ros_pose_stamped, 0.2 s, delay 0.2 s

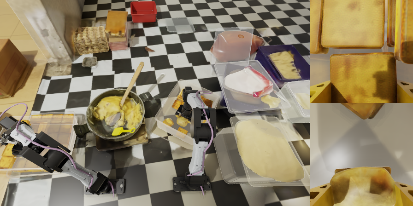R 384 -234 26, -6 4 -100, -53 -85 0, 60. L 186 651 108, -12 49 -86, 99 1 -14, 60. Camera -108 -17 967, 55 -3 -83, -3 -100 1
right_pose: {position: {x: 0.3843, y: -0.2341, z: 0.0262}, orientation: {x: -0.960, y: 0.277, z: 0.037, w: 0.010}}
right_gripper: {position: 0.0600}
left_pose: {position: {x: 0.1865, y: 0.6514, z: 0.1082}, orientation: {x: -0.693, y: -0.672, z: -0.131, w: 0.227}}
left_gripper: {position: 0.0604}

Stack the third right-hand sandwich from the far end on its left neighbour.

right_pose: {position: {x: 0.3843, y: -0.2341, z: 0.0262}, orientation: {x: -0.960, y: 0.277, z: 0.037, w: 0.009}}
right_gripper: {position: 0.0569}
left_pose: {position: {x: 0.1759, y: 0.6467, z: 0.1327}, orientation: {x: -0.714, y: -0.650, z: -0.137, w: 0.223}}
left_gripper: {position: 0.0585}
